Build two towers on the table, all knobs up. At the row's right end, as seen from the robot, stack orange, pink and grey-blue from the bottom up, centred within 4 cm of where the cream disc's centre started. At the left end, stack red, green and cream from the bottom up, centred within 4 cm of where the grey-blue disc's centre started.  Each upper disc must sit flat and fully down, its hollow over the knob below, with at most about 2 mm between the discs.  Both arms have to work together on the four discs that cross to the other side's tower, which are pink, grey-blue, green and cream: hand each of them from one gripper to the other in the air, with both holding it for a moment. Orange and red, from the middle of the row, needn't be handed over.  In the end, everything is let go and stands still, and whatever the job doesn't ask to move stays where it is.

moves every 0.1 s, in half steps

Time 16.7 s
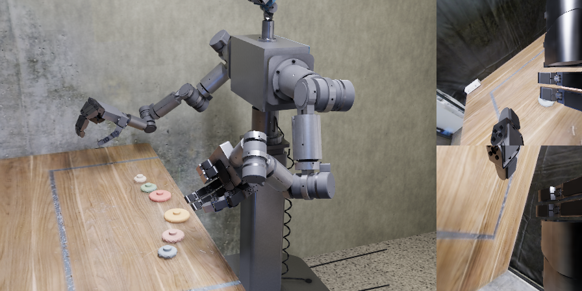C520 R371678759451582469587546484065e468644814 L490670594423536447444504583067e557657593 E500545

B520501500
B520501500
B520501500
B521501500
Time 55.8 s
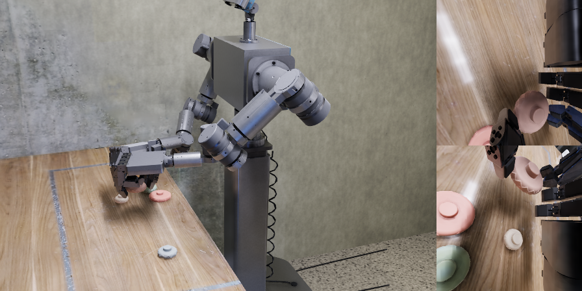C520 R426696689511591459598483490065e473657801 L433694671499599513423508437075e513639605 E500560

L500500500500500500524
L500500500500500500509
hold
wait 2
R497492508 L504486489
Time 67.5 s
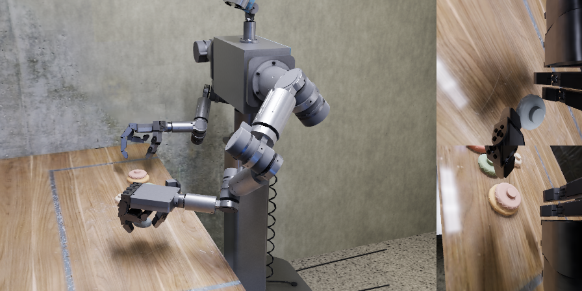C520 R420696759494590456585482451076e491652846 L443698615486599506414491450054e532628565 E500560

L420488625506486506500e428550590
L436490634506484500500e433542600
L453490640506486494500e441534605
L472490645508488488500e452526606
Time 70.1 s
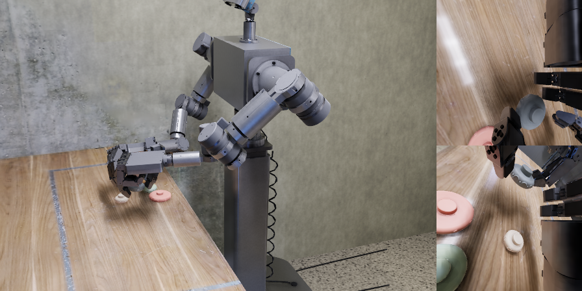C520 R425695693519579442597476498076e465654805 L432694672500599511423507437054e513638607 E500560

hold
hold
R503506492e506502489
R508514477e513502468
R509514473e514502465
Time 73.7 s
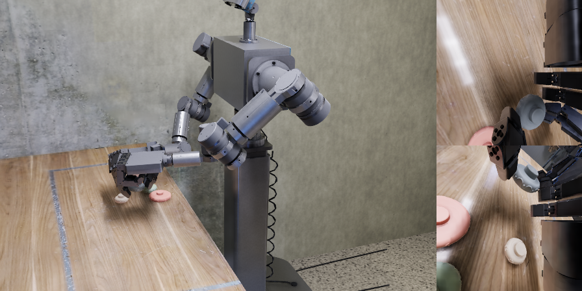C520 R427697687518580443597476497054e468654798 L432695672500599511423507437062e513638606 E500560

L500500500500500500525
R497492508 L504486489500500500508
R495484515 L508474477
R493472521 L510456463500500500525
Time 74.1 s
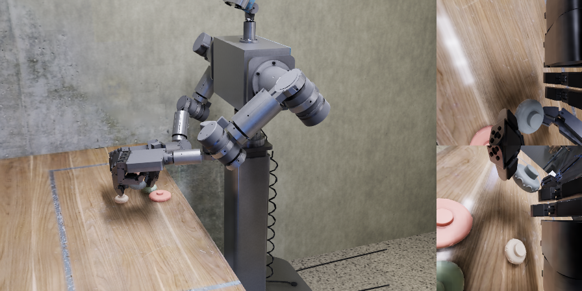C520 R427695688519580443597476498054e466654800 L434691669500599512423507437086e512637603 E500560

R490462524 L513442456500500500525
R493476515 L505462472500500500509
R496494505 L500488494
hold
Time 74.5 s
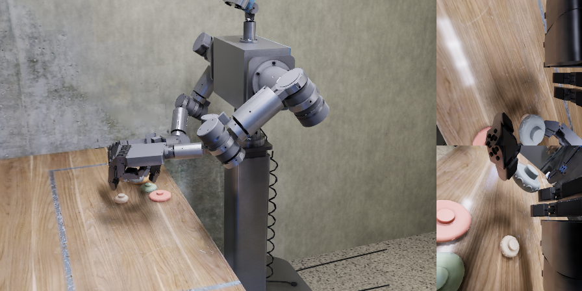C520 R426690691518580442597476498054e465654806 L435684664500599512423507436103e511633596 E500560

hold
hold
R495510528499506497500e509506518
R483530600496522494500e528516562
R475550688499540491500e552518615
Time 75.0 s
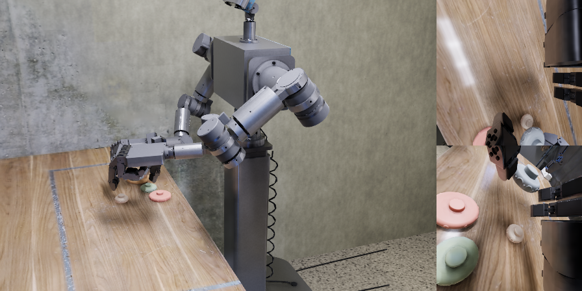C520 R424694705514578439596473488053e468655814 L435684664500599512423507436103e511633596 E500560

R474552751503550492500e570506648
R486530766505550497500e573486652
R499508732508540503500e563470627
R504498649506524502500e541472579
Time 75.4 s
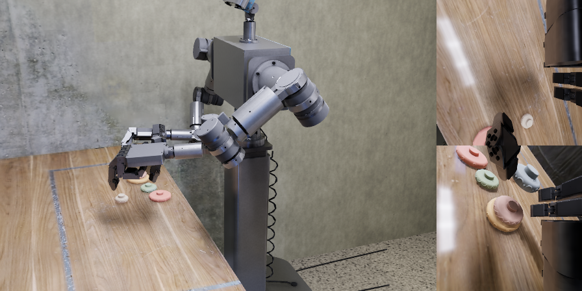C520 R420699755494580440586474457053e481653840 L435684664500599512423507437103e511633596 E500560

R504500558502510501500e517488531
R501500511
hold
hold
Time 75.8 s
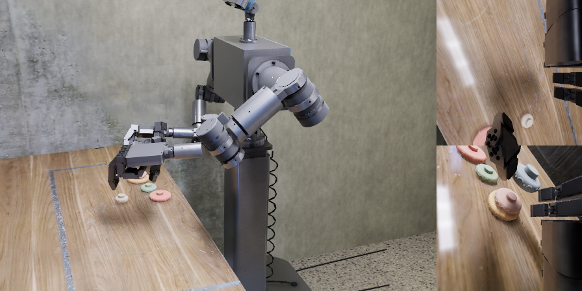C520 R421698759492580441585474454053e483652844 L434684664500599512423507437103e511633597 E500560

hold
L501506509499502502500e503504505
L504522539497512501500e505516523
L510542577496522501500e510528541
L522556606493530502500e514536559
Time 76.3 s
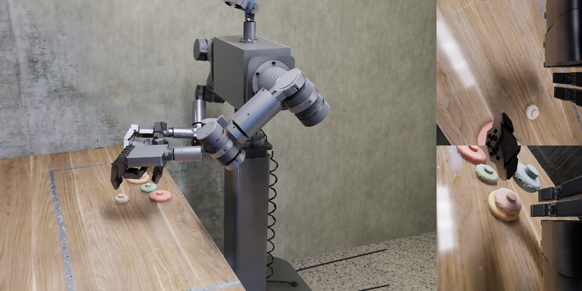C520 R421698759492580441585474455053e483652844 L436690676500600509416505446104e512637602 E500560

L535566623491536501500e520536568
L547568623490538499500e523534569
L554562611491534497500e523528563
L549550586492528497500e521520551
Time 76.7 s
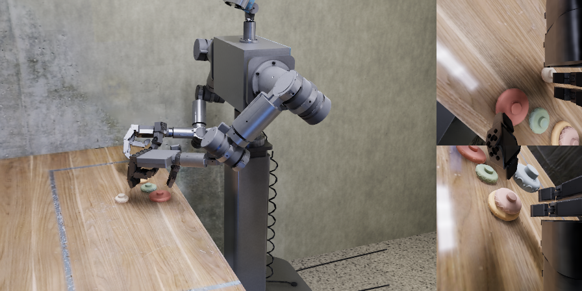C520 R421698759492580441585474455053e483652844 L445704700502600502405502470104e516643615 E500560

L533532553494518498500e513510532
L515512520498506499500e506504515
L503502503
hold
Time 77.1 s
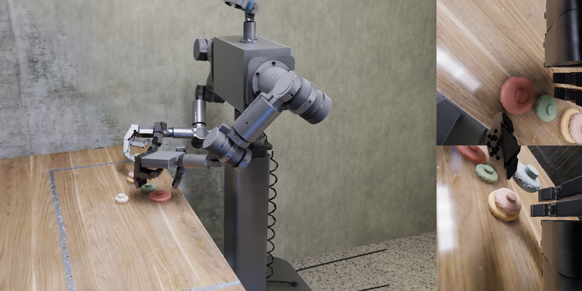C520 R421698759492580441585474455053e483652844 L448706704502600500403502475104e518644618 E500560

hold
hold
R501512498e500504494
R499538497e501512479
R497554497e500516468
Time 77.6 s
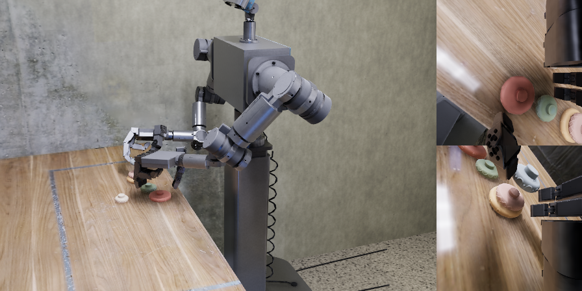C520 R420703759492580440585474454053e483653841 L448706704502600500403502475104e518644618 E500560

R497542495e500514475
R499518497e500506487
hold
hold
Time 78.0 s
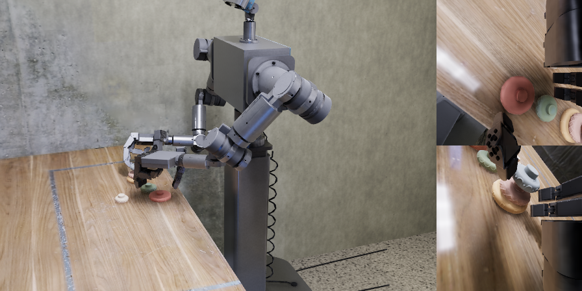C520 R420707758492580441585474454053e483654838 L448706704502600500403502475104e518644619 E500560

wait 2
R501502498 L501506498
R501504496 L499512496
R501506496503500499500 L500514494
R501506498 L499510496
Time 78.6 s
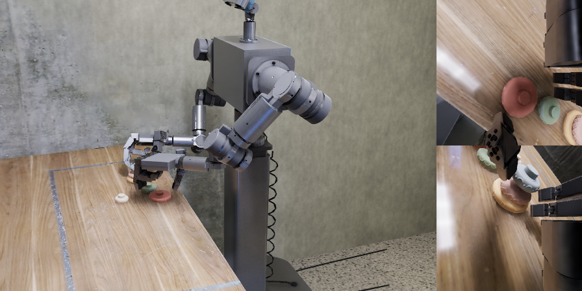C520 R420708758492581441585475454053e483655838 L448708704502600500403502475104e519645619 E500560

R498506499 L501508498
R500506500 L501510498e516514501
R500506500 L501510498e518516502
R500506500 L501510496
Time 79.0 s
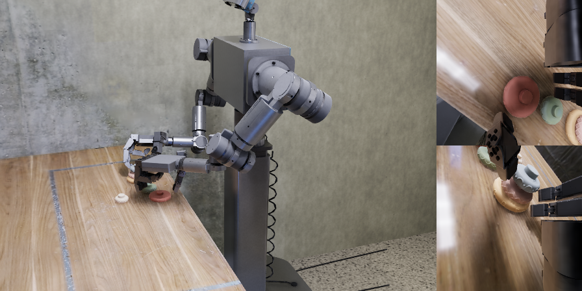C520 R420709758492581441585475454053e483655837 L449710704502600500403502475104e521647619 E500560

R500506500 L499508497
R501506498 L501508498
R501504498 L500506500
R500504500 L500506500
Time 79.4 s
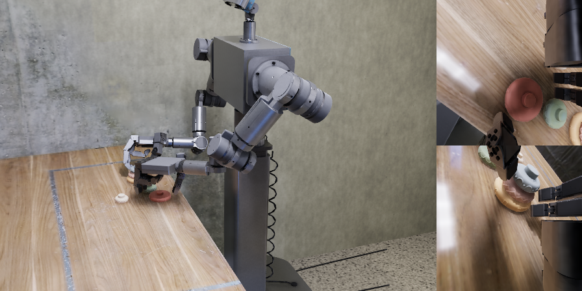C520 R420710758492580441585474454053e484655837 L448712703502600500403502475104e522647620 E500560

R500504500 L500506500e514510503
R500504500 L500504500e516512503
R500504500 L500504500
R500504500 L501506498
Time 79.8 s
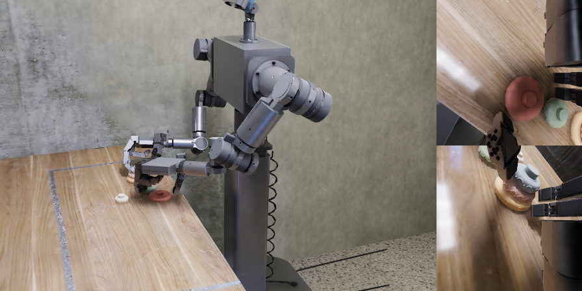C520 R420711758493580441585474454053e484656836 L449713703502600500403502475104e523649621 E500560

R501504498 L501504498
L500504500
L500504500
L500504500
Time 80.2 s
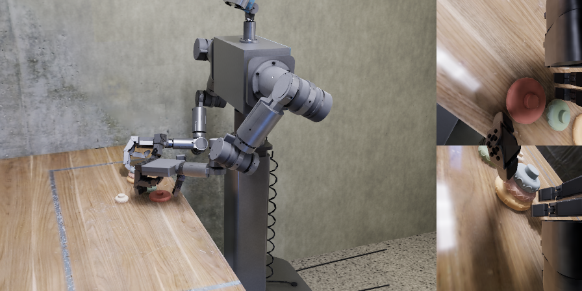C520 R420711758492580441585474454053e484656836 L448714703502600500403502475104e524649621 E500560

L500504500
L500506500e515510505
L500506500e515510505
hold
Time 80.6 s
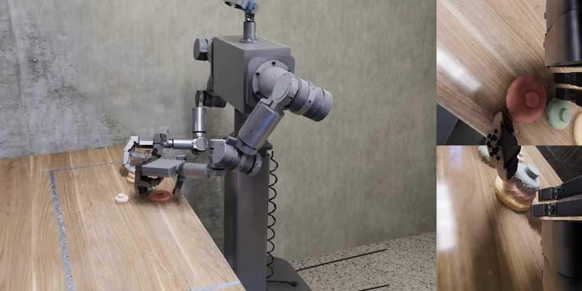C520 R420711758492580441585474454053e484656836 L449715704502600500403502476104e526650622 E500560

hold
hold
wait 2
L498502499500500500490
L497506497500500500490
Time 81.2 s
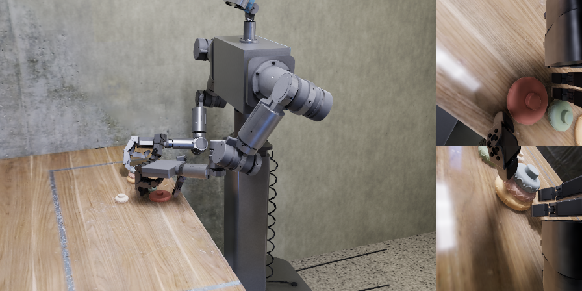C520 R420711758492580441585474454053e484656836 L448715703502600500403502475096e526650622 E500560

L499506497500500500494
L500504500
R500500500500498500526 L500502500500500500478
R500500500500498500526 L500500500500500500479
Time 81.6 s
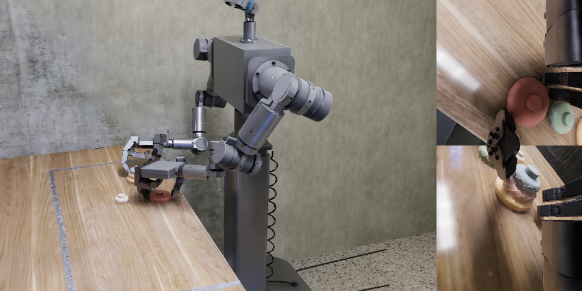C520 R420711758493580441585474454074e484656836 L448716703502600500403502475079e526650622 E500560

R499500502500500500509 L500500500500500500492
hold
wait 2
R498476499 L500476500
R501450498 L500450500
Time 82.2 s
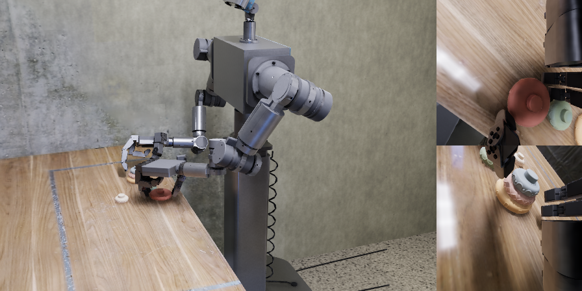C520 R421708757493581441585474455079e483654838 L449713703503600499403502476075e525650620 E500560

R500418500 L499416502
R499396502 L498396499e475484456
R499386502497500501508 L497386501e467474461
R500388500498500499508 L498386499
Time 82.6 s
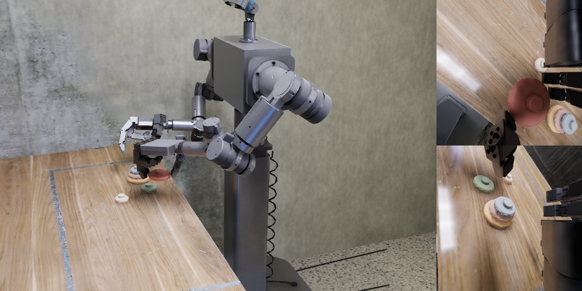C520 R421689757493581441585475455084e482649847 L449694703503600500403502475075e520647613 E500560

R499436502 L498434499
R499482502 L497482501
hold
hold
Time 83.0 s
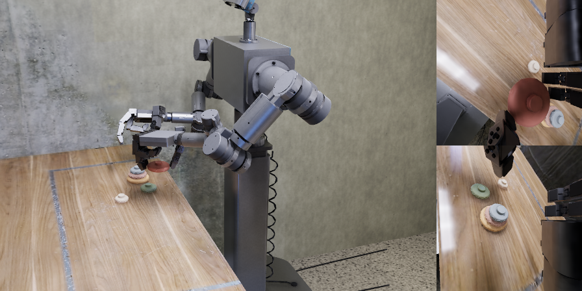C520 R420680758493580441585474455087e482647850 L448685703502600500403502475075e517643610 E500560

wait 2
L499502496e499500497
L493508483499498502500e501500490
L486516466499496502500e503500480
L480524447499494504500e504500470
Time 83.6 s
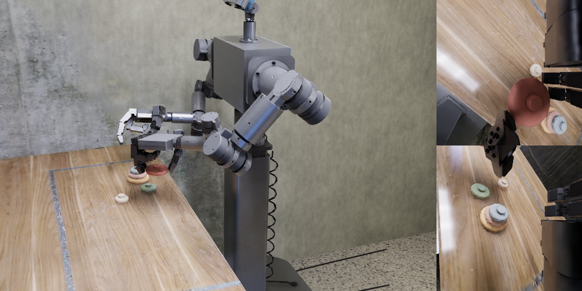C520 R420681758493580441585474455087e482647850 L446688698501600501404501473075e517643607 E500560

L475530430498492506500e505498460
L475534418498492506500e508498452
L475534405498492506500e511496442
L477534393497494508500e515492437
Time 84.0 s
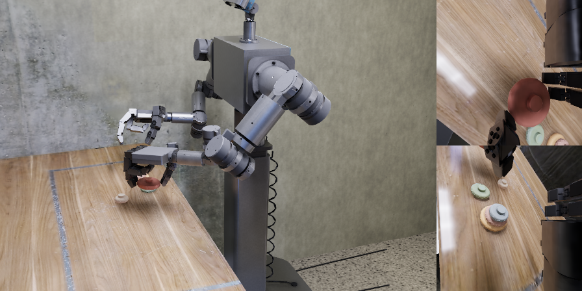C520 R420681758493580441585474455087e482647850 L441695680497600500405497468075e519643597 E500560

L480532388497496508500e518488432
L487532382497496508500e521484431
L494528378498498506500e523480430
L505526377497502503500e528476427
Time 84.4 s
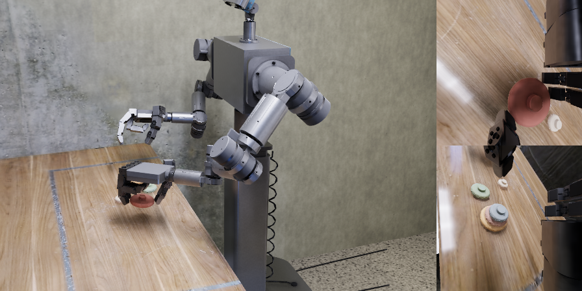C520 R420681758493580441585474455087e482647850 L439701656492600500406493466075e524639582 E500560

L511524377e532474430
L521520380497502501500e535470434
L529516387498504499500e538468437
L539516391497506495500e541464440
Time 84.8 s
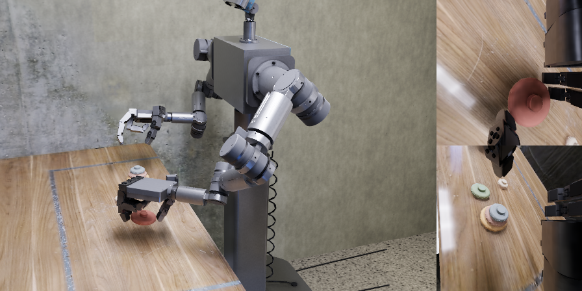C520 R420681758493580441585474455087e482647850 L444704632493600500405493469075e531633569 E500560

L545514397498506493500e541462446
L550514407497504491500e539464452
L553512417497504489500e539464458
L552508427499504489500e537466464
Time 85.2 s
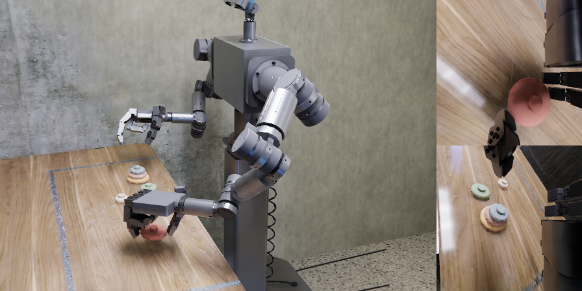C520 R420681758493580441585474455087e482647850 L455707614500600500404500473075e539625559 E500560

L549508434499504489500e535470472
L546506446499502489500e531474477
L538504456499500491500e525478483
L529504470500500494500e516484489
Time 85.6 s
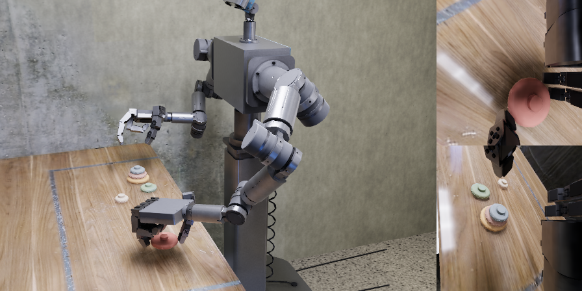C520 R420681758493580441585474455087e482647850 L464708604507600500404507474075e545620554 E500560

L516502482e511492493
L506500494e505496497
hold
hold
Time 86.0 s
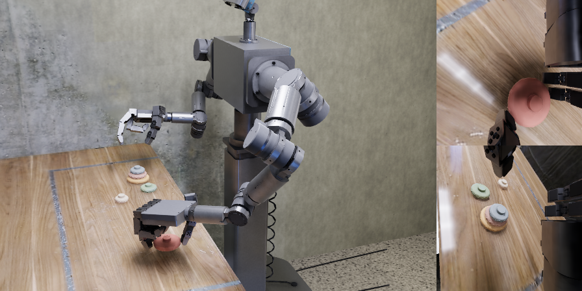C520 R420681758493580441585474455087e482648849 L465708602508600500404508474075e546619554 E500560

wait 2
R504514487506496500500e494504492
R518546458522486499500e481512475
R534578429538472500500e466518457
R543592415549464506500e455518445
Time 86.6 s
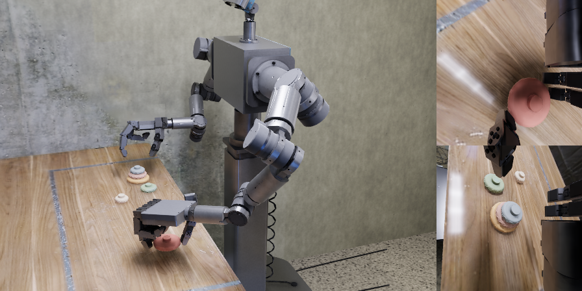C520 R425693748500591459591484463087e477650844 L465708602508600500404508474075e546619554 E500560

R539586420551462511500e451516439
R530568436544466513500e457510446
R516540463528478509500e472504465
R505514485511492504500e488502485
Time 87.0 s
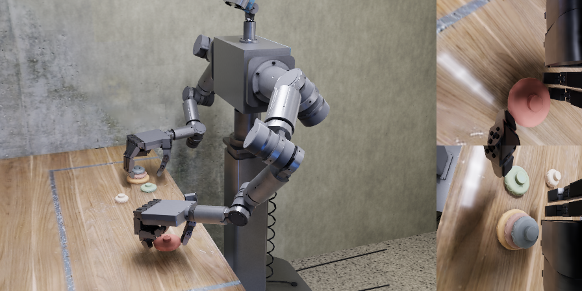C520 R432706736500599485598497480087e470652835 L465708602508600500404508474075e546619554 E500560

R499502496
hold
hold
hold
R501508503 L500508500
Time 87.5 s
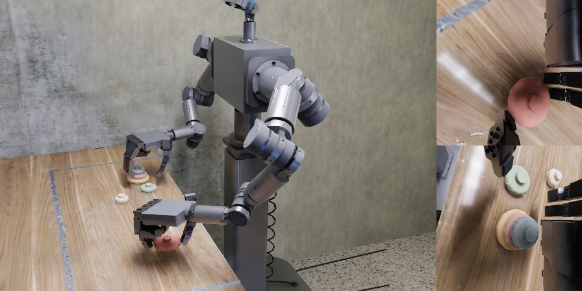C520 R431706736499599486598498480087e470652834 L465708602508600500404508474075e546619554 E500560

R501514503 L500516500498502499500
R502516501 L500518500
R502512501 L500512500
R502510501 L502512501497500501500
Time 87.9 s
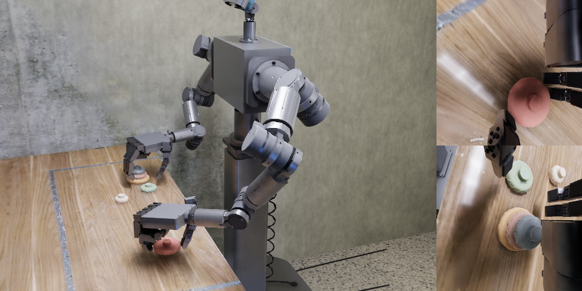C520 R431709737499599486598498479087e470652833 L465711602508600499404508475075e545621555 E500560

R501510498 L502512501
R501512498 L502512501
R503510499 L500510500
R503508499 L500510500
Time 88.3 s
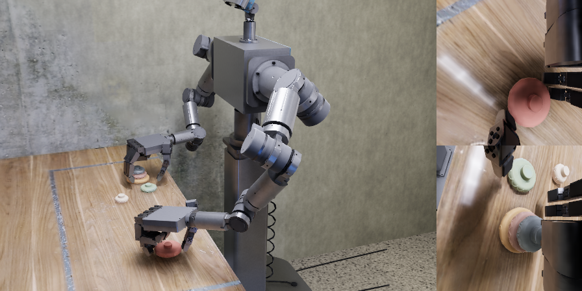C520 R431711737499599486598498479087e470653832 L466713602508600498404507474075e545623556 E500560

R501506498 L500506500
R501506498 L500506500
R501506498 L500506500
R501506498 L500504500
